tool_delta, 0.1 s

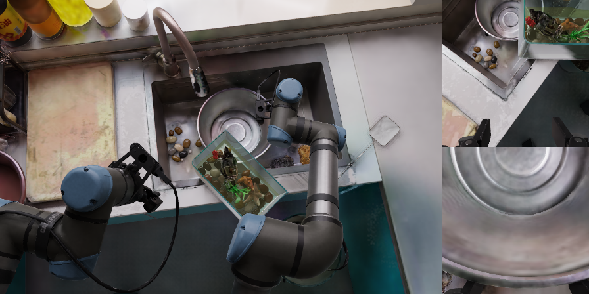R 207 1334 431, 0 100 -1, -4 1 100, 88. L -182 922 141, 16 97 16, 72 0 -70, 68. Camera 1216, 0 97 25, 100 0 0

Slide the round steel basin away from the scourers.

R510501498500500500500 L500500500500500500499
